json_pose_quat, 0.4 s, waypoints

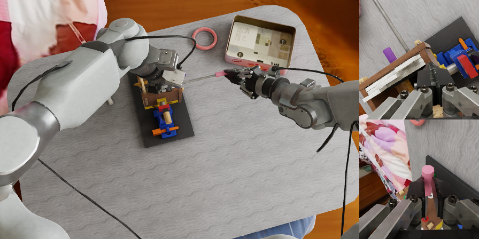R 567 -201 165, 67 51 -54, -63 2 -78, 13. L 553 -28 191, 1 -27 -96, -86 48 -14, 0. Camera 106 63 1254, 31 -9 -95, -26 -97 0
{"right": {"position": [0.567, -0.201, 0.165], "rotation": [0.465, -0.689, 0.542, -0.124], "gripper": 0.013}, "left": {"position": [0.553, -0.028, 0.191], "rotation": [0.064, 0.494, -0.859, 0.119], "gripper": 0.000}}

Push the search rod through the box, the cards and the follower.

{"right": {"position": [0.566, -0.190, 0.165], "rotation": [0.466, -0.689, 0.541, -0.123], "gripper": 0.000}, "left": {"position": [0.551, -0.027, 0.188], "rotation": [0.064, 0.495, -0.859, 0.115]}}
